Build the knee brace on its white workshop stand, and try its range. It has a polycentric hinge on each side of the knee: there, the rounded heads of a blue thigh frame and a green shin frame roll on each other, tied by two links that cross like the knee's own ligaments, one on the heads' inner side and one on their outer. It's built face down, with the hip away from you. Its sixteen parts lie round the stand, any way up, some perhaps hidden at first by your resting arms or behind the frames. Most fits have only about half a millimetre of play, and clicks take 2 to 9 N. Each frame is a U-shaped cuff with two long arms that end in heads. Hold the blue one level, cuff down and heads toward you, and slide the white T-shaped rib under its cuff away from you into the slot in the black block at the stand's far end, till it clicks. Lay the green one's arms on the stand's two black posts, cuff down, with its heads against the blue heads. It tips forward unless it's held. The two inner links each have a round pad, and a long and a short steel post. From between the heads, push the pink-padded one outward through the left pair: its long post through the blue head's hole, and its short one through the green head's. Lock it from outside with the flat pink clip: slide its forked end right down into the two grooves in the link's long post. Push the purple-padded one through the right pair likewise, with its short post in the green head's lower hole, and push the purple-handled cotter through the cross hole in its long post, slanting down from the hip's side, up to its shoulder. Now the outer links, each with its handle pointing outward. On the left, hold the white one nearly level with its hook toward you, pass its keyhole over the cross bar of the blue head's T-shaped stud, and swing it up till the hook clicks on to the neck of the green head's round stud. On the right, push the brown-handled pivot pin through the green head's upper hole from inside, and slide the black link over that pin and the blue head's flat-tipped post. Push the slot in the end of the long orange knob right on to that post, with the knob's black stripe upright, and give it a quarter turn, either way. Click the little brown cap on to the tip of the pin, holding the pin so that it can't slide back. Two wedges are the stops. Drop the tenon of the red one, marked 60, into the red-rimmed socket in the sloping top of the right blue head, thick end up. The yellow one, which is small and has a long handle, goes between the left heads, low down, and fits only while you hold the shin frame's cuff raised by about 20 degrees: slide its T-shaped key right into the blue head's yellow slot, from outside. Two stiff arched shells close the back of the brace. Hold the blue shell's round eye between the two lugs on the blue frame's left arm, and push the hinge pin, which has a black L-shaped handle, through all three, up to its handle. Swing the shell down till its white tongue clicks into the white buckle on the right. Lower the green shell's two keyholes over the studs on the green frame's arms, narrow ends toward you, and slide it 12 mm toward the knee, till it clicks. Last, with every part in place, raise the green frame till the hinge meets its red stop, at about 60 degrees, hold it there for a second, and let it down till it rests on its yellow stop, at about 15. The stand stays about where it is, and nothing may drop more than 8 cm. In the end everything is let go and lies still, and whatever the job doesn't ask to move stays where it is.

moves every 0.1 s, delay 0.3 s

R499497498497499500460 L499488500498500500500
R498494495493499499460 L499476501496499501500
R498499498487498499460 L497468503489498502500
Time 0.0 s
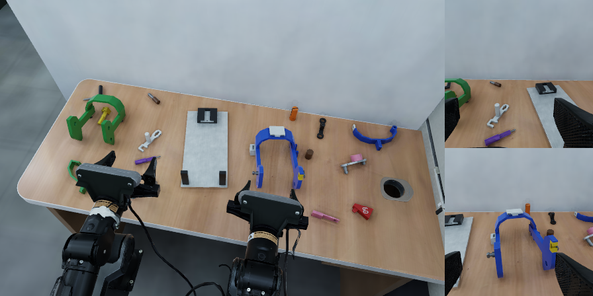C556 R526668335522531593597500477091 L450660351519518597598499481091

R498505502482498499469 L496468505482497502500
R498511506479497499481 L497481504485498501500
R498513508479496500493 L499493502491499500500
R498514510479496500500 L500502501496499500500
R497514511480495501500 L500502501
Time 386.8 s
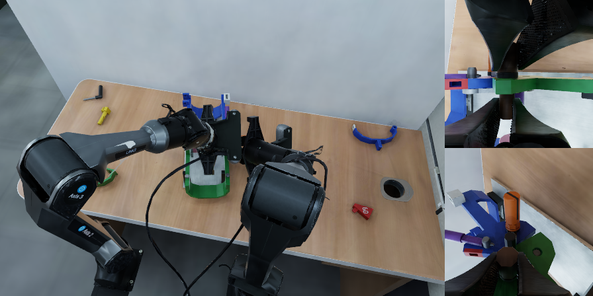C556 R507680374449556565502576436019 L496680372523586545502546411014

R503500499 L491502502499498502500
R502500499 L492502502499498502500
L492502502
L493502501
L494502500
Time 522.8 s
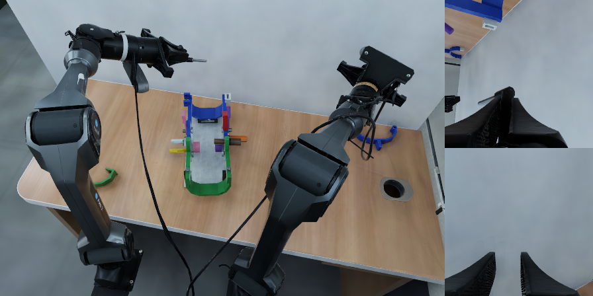C556 R596644403552528580580515442025 L477642413579546540455501589011

R509508498500504505500
R509508498499503505500
R507506499499502504500
R504504501
R502502502
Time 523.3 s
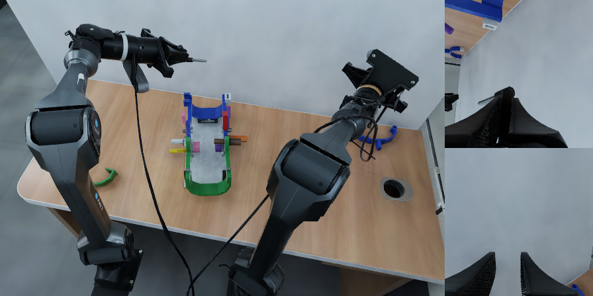C556 R599647401555531578575522438025 L477642413579546540455501589011

R502502502
R502502502
R502502502
R501502502
hold
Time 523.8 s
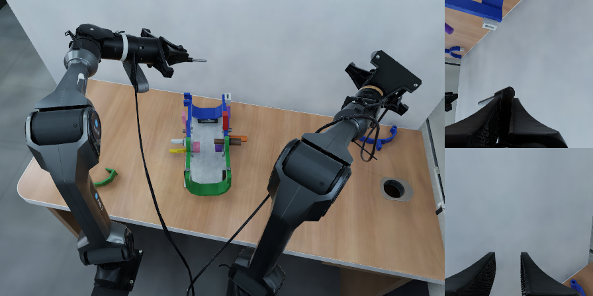C556 R600648400555533577573525437025 L477642413579546540455501589011

hold
hold
hold
hold
R507507495501505506500
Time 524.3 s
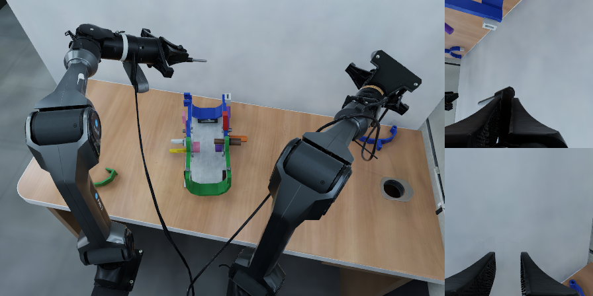C556 R600648401555533577574524437025 L477642413579546540455501589011

R514514490502510513500
R520520485503513518500
R522523482504515520500
R520523482505515520500
R518523482505515521500
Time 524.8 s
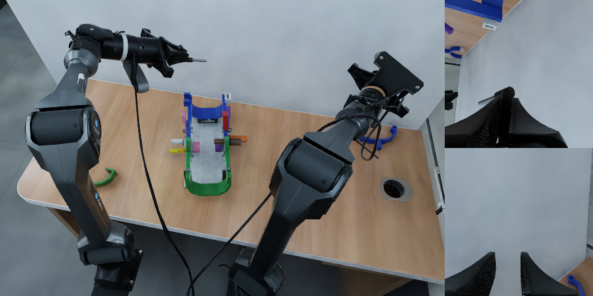C556 R602651399556537574568529433025 L477642413579546540455501589011

R517522483505515521500
R516522483505515521500
R514522483506515521500
R512523483506515520500
R510523484506515521500
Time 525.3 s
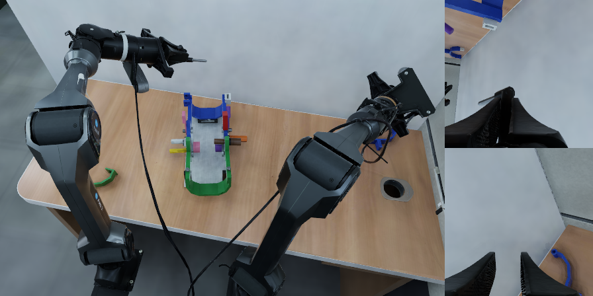C556 R610660392558549565543549424025 L477642413579546540455501589011

R509522485506515521500
R508521485506515520500
R507521485507515520500
R506521486507515520500
R505520487507515521500
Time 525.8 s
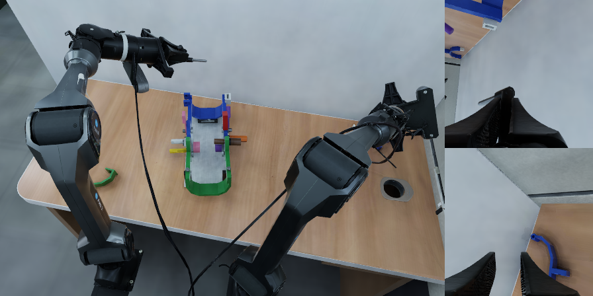C556 R614669386556561557512561422025 L477642413579546540455501589011

R503519488507515521500
R502519488507514521500
R501519489508514521500
R500518490508514521500
R499517491508515521500
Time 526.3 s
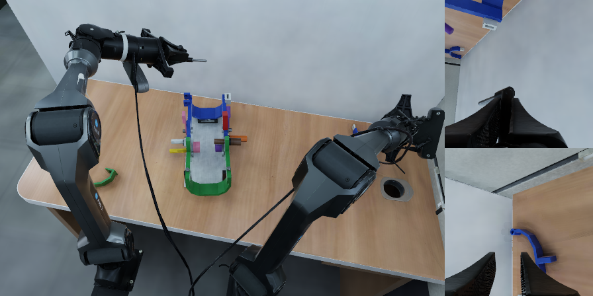C556 R616677381549570551480567428025 L477642413579546540455501589011

R498516492508514521500
R497515492508514521500
R497514493508514521500
R496513494509514521500
R496512495509514521500
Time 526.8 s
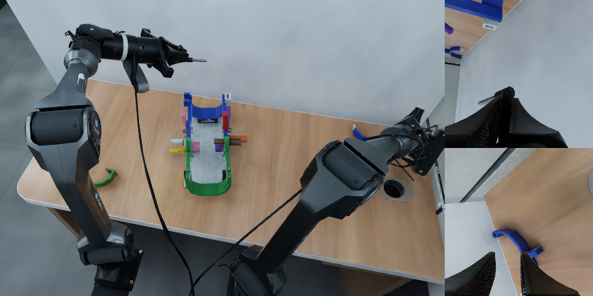C556 R616683377538577550449563441025 L477642413579546540455501589011

R496511496509514521500
R495510497509514521500
R495508498509513521500
R495507499509513521500
R495506500510513522500
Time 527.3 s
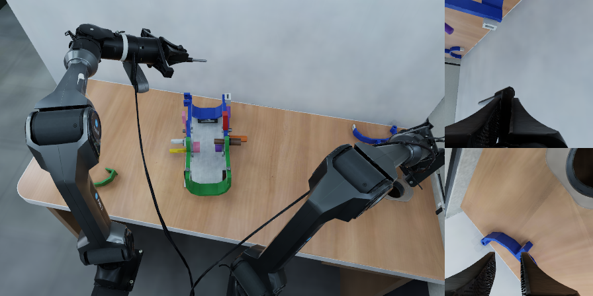C556 R615688376527580553424552460025 L477642413579546540455501589011

R494505500510513522500
R495504501510513522500
R495502502510512522500
R496501503511512522500
R495500503511511522500
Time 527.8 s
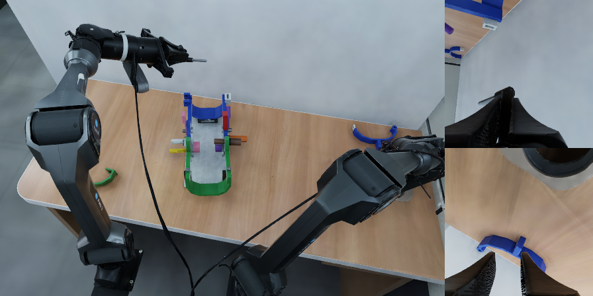C556 R614690375515579559408533480025 L477642413579546540455501589011

R496502505509509517500
R496503507506506513500
R496504508504504509500
R496505509504503508500
R496505509503503507500
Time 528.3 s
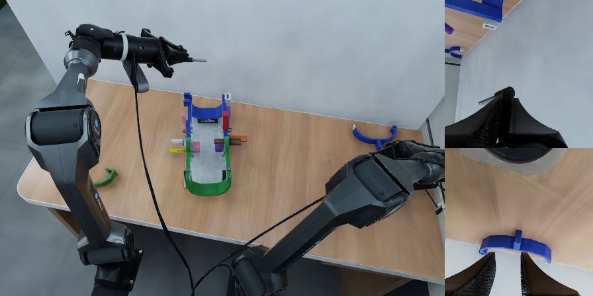C556 R614691377506573568401510497025 L477642413579546540455501589011

R495505510503503507500
R495503507503502506500
R495501505502501504500
R495500504501500503500
R495499503
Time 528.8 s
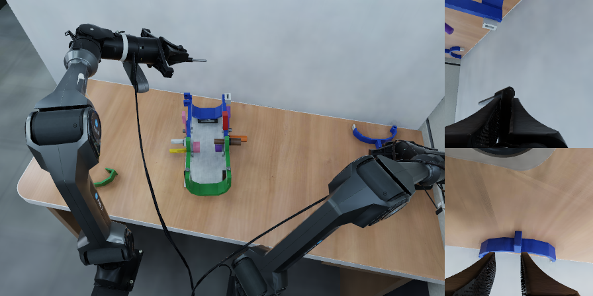C556 R615694379504571570400504502025 L477642413579546540455501589011

R495499503
R495500502501500503500
R495500502
R496501502
R497501501
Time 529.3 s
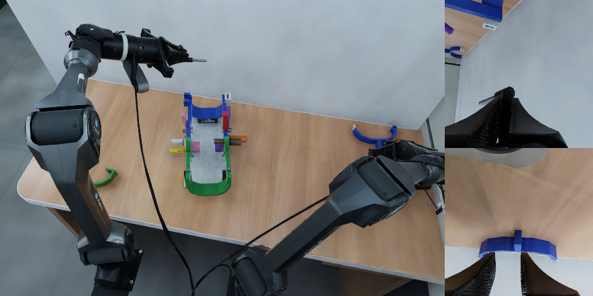C556 R615693379503571570400503502025 L477642413579546540455501589011

R498501501
R498501500
R499502500
hold
hold
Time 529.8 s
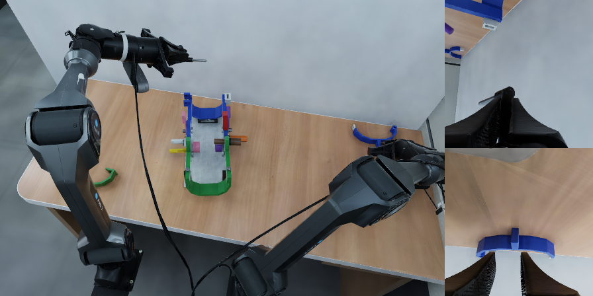C556 R614693380502570571400501502025 L477642413579546540455501589011

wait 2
R499506504
R498511508
R498514511
R501514512
R504511510
R506505507
R507502506500500497500
R507504506
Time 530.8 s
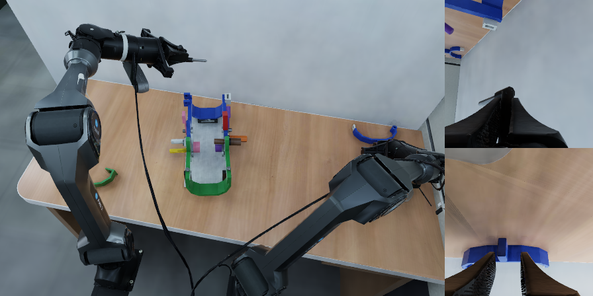C556 R611698383499571571400498501025 L477642413579546540455501589011

R507503507500500497500
R506503507500501497500
R506502507500501497500
R507500505500501497500
R507499503500501497500
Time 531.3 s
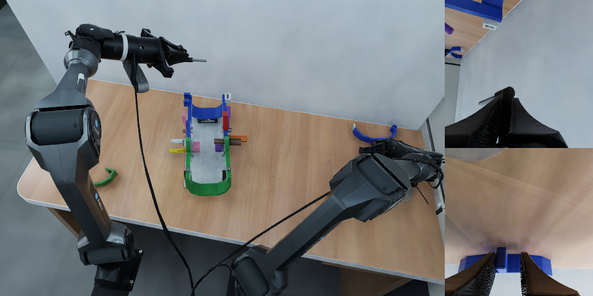C556 R611701386499571571400498501025 L477642413579546540455501589011

R506500501
R506500500
R506500500
R506500501
R505499501
R504500500
R502500499
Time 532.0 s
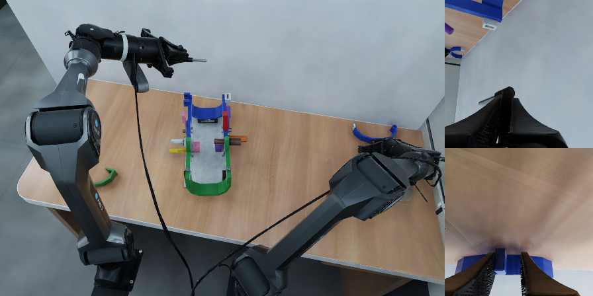C556 R611701387500571571400499501025 L477642413579546540455501589011

R501499499
hold
hold
R501499500500500500474
R501500499500500500474
R500500499500500500488
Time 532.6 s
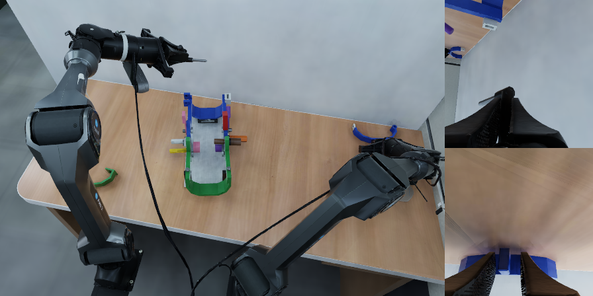C556 R612702387501571571400500501025 L477642413579546540455501589011

R500500500500500500492
R500500500500500500492
R500500500500500500492
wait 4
R499485497 L492511504502499506490
R498471493 L483522507504497513490
R498467493 L481525508505497514490
R491462488 L478526510505497515490
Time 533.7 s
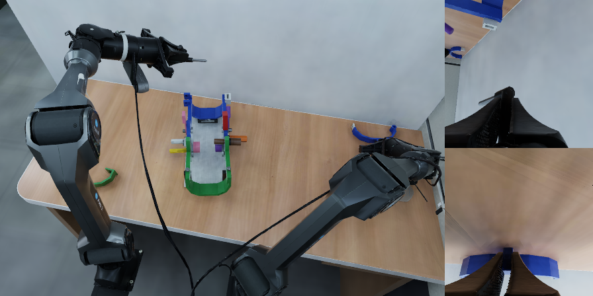C556 R613701387501571571400500502009 L477642413579546540455500589011

R485462482 L478524509506497516490
R480462477 L476525509506497517490
R485472482 L482519507504498512490
R483474482 L481516507505499512490
R479473480 L479517507505499513490
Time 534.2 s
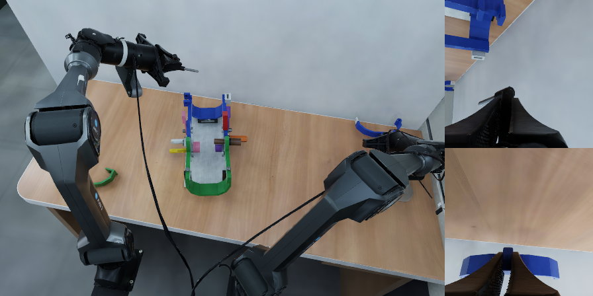C556 R610689384503571571400502502009 L470651415570557543455488588011

R474469476 L476522507506499516490
R481475482 L481517506504499513490
R476483496498493497492 L476519506505499516490
R470491507495486494492 L471522507506500519490
R464495513494481491492 L464526507508501523490
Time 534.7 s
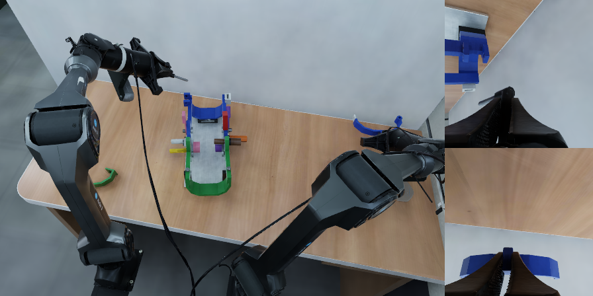C556 R603677376503571571400502502009 L463659417558566548458474587011

R460496517494478489492 L462525508509502525490
R461495517494478488492 L461523507509503526490
R463496515494478488492 L462520507508504526490
R464496513494478488492 L462517506508505526490
R465495512495478487492 L462516506508506526490
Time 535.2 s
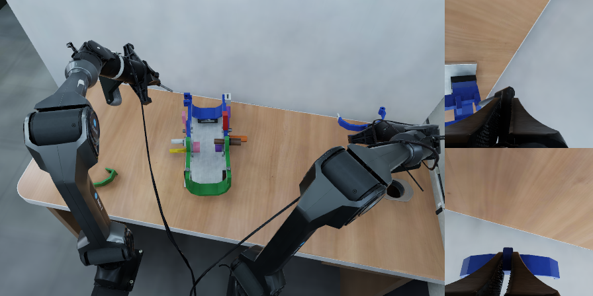C556 R593675380498575566402512484009 L452667418542575552467459585011

R466493512495478487492 L463514506508507526490
R466493512496478487492 L464512506508508526490
R467493510496478487492 L466509506508508526490
R468492510496477486492 L467508506507509525490
R469491509496477486492 L469505507507510525490
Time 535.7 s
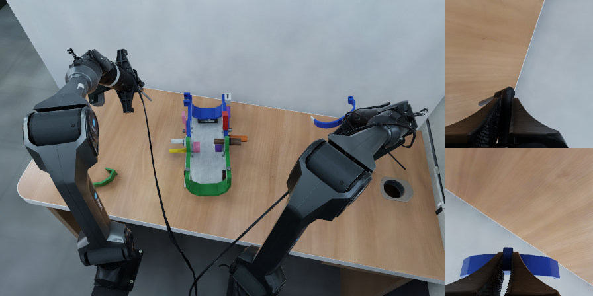C556 R580675386493581559414525455009 L439675419521580556490445583011

R469490509497478486492 L470504507507510525490
R469490508497478486492 L472502507507511525490
R470489507498478485492 L473501507507511525490
R470489507498478485492 L475500507507512524490
R471489506498478485492 L477498507507513524490
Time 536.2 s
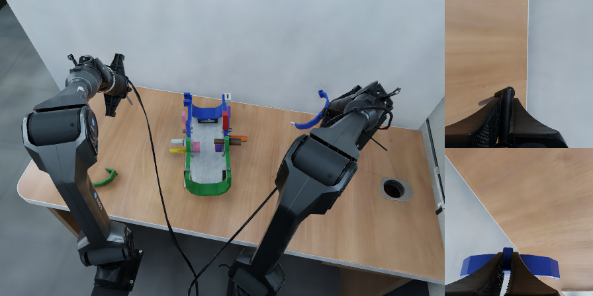C556 R567674391490585551436534431009 L428678420504579561519440578011

R472489505498478485492 L480497508507514524490
R472488505498478485492 L482496508506514524490
R473487504499479485492 L484495508506514524490
R473487504499479485492 L486494508506515523490
R482489502499485490492 L491494507505510516490
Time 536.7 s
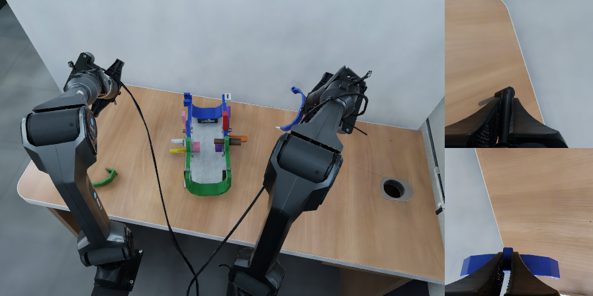C556 R555672394492589546467541415009 L420679421491574566549445568011

R484490502500486491492 L493494507505510514490
R484490501500487491492 L495494507505510513490
R485490501500487490492 L496495507505510513490
R489491500500490493492 L497495506504508510490
R491492500500492494492 L498495506504507509490
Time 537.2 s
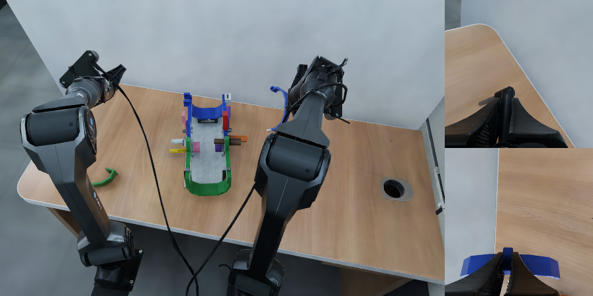C556 R546670396495590543493542410009 L416679423485568571571457556011

R492491500500492494492 L499495505504506508490
R492491500500492494492 L499495505504506507490
R491490500501492494492 L500495505504506507490
R490490500501492494492 L500495505504506507490
R491490500501492494492 L500495505504506507490
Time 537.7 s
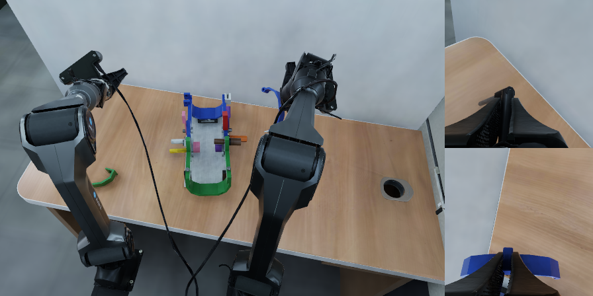C556 R542669396497591541507542409009 L415678424484565574581465548011

R494492499500494495492 L500495505504504506490
R497494499500496497492 L501496505503503504490
R499494499 L501496504503501502490
R500494499 L500496504503500502490
R500494499 L500496504503500502490
